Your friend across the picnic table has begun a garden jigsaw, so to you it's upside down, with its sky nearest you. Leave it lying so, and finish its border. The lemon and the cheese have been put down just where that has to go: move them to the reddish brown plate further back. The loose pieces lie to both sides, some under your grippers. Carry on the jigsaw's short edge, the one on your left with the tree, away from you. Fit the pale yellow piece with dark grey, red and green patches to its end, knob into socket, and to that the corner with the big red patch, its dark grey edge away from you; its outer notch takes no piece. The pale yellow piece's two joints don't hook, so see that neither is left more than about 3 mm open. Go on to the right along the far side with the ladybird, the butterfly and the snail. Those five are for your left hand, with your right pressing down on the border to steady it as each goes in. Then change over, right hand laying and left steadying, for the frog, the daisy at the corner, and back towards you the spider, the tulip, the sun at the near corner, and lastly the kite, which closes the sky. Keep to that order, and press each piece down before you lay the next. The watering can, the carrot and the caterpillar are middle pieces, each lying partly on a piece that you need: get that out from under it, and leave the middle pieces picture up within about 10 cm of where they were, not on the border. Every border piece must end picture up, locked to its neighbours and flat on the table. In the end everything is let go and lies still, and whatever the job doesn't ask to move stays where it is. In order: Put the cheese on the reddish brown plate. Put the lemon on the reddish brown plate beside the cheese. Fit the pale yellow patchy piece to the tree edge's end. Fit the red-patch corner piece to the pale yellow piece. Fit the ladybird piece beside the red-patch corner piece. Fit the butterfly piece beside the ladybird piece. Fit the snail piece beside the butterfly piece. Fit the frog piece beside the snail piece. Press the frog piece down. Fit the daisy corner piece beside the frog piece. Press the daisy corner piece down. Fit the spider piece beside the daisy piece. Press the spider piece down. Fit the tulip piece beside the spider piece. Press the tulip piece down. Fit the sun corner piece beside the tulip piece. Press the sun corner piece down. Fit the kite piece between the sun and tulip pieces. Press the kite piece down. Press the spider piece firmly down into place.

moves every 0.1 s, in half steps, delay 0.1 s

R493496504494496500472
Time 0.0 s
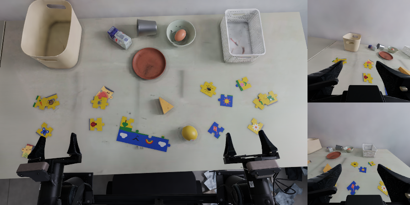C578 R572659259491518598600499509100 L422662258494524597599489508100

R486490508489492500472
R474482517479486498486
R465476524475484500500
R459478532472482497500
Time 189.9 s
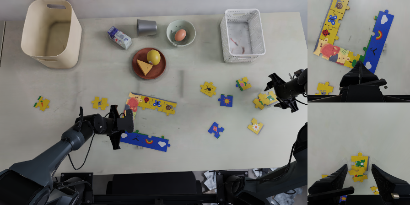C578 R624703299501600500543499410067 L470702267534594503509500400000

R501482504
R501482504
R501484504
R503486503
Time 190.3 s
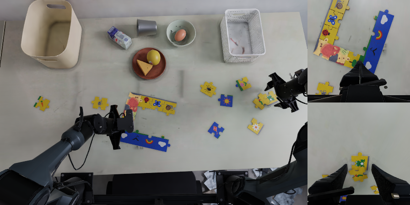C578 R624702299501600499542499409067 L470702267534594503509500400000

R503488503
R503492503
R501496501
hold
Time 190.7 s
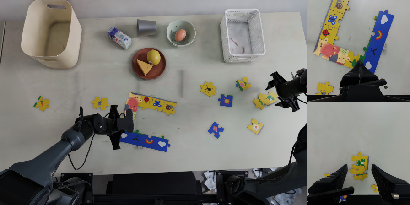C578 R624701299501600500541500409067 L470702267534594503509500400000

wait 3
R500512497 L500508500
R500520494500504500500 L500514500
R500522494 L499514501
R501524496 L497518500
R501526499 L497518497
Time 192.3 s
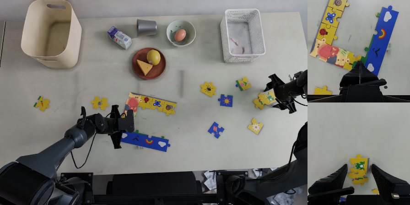C578 R624705298501600500539500408067 L471705268535594504508502400000

R500516497 L496512493
R500516497 L496512493
R499514499 L496510493
R499508499 L496510493
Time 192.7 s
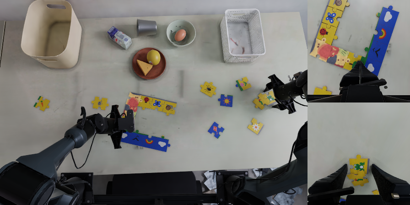C578 R624706298501600500538500408067 L471706268535594504509502400000

R499506499 L496510493
R499506499 L496508493
R499506499 L496508493
R499504499 L496508493
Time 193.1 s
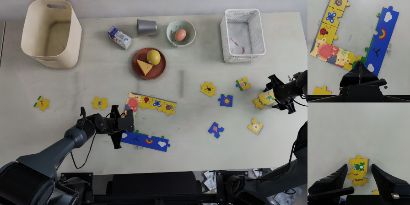C578 R624706298501600500538500408067 L471706268535594505509501400000

R500504500 L494508494
R500504500 L494508494
R500504500 L496508493
R500504500 L496508493
R500504500 L496508493
R500504500 L496508493
R499504499 L496508493
R500504500 L496508493
R500504500 L496508493
R499504499 L496508493
R499504499 L496508493
R500504500 L496508493
R500504500499500501495 L494508494
R499504499499500501495 L494508494
R499504499499498501495 L496508493
R500504497497498500495 L496508493
R500502497497498500495 L496508493
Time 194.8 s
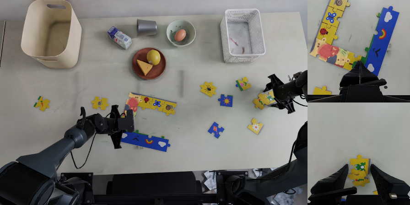C578 R624706299500600502538501407060 L471706268535594505509501400000

R500502494497498500495 L496508493
R501502493497500500495 L496508493
R501502493497500500495 L496508493
R501502493496500501495 L496508493
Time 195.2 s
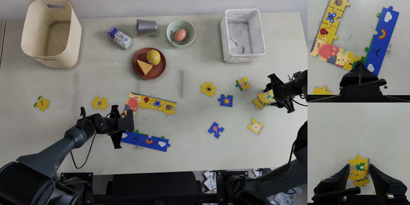C578 R624706299500600502538502408054 L471706268535594505509501400000

R500502492496500501495 L494508494
R501502493497500500495 L494508494
R503502494497500500495 L496508493
R501502496497500500509 L496508493
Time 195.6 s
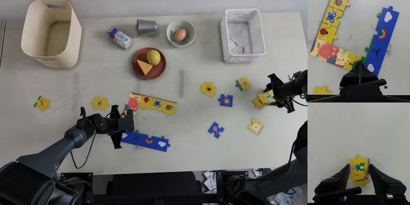C578 R624706299500600502538502408053 L471706268535594505509501400000

R501502496 L496508493
R500484494 L496508493
R500468494501500499500 L496508493
R506456500 L496508493
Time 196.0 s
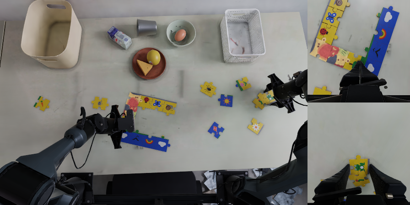C578 R624706299500600501538501408053 L471706268535594505509501400000

R510446507 L496508493
R523444523 L496508493
R532446538508498497500 L494508494
R534454540510498496500 L494508494
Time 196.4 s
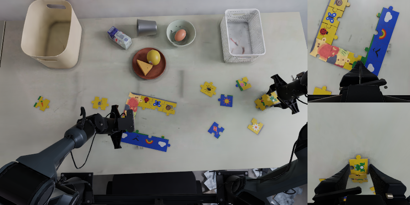C578 R626703298499600497537498407053 L471706268535594505509501400000

R528466537508498497500 L496508493
R522470531508498497500 L496508493
R518470530508498497500 L496508493
R515470530508498497500 L496508493
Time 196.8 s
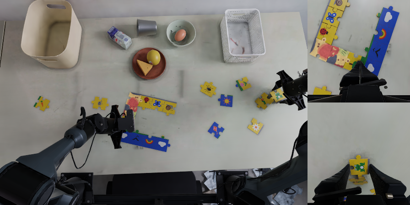C578 R631702301499600497537498407053 L471706268535594505509501400000

R515468530508498497500 L496508493
R515468530508498497500 L496508493
R514468528510498496500 L496508493
R510468527510498496500 L494508494
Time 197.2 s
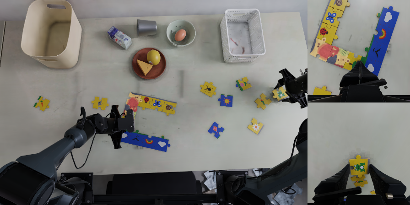C578 R634702302499600497537497407053 L471706268535594505509501400000

R506470523510498496500 L494508494
R501470521510498499500 L496508493
R501468521510498499500 L496508493
R501468521511498497500 L496508493
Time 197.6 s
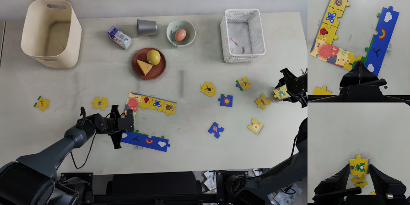C578 R635702303499600497538497407053 L471706268535594505509501400000

R498468521511498497500 L496508493
R497472520508498497500 L496508493
R498476518508500497500 L496508493
R500484511507500499500 L496508493
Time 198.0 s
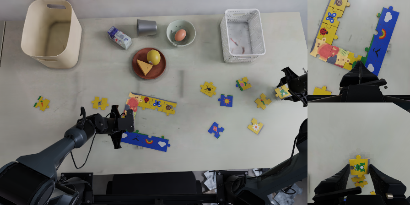C578 R636700304500600499538499408053 L471706268535594505509501400000

R497492506 L496508493
R497498503 L494508494
L494508494
L496508493
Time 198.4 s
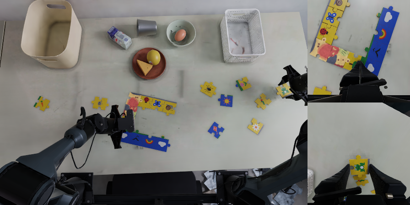C578 R636698305500600501538501407053 L471706268535594505509501400000

L496508493
L496508493
L496508493
L496508493
L496508493
L494508494
R484500499499484499500 L494508494
R470500496499466499500 L496508493
